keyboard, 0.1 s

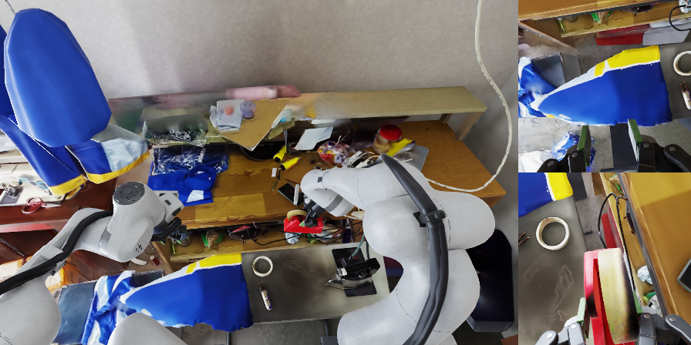R 170 979 607, -42 91 3, 7 0 100, 50. L -307 822 432, -1 99 17, 100 -1 7, 48. Camera 1079, -1 75 67, 100 1 0

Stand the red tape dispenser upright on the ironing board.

R> a2 f2 s14 q3 x40
